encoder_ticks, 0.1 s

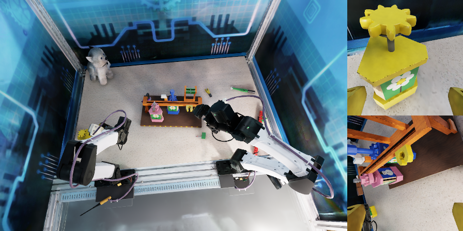R joints 46 46 48 -45 8 79, 194 -138 222, 61 43 -67, -33 -63 -70, 84. L joints -18 76 24 -32 -66 -88, 210 397 81, 33 85 -40, 94 -33 7, 78. Camera -185 9 982, 46 -2 -89, -9 -100 -2
2568,2568,2599,1532,2142,2946,84,1840,2915,2323,1681,1299,1045,78

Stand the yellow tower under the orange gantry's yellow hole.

2568,2568,2599,1532,2142,2946,84,1849,2930,2303,1684,1287,1056,79
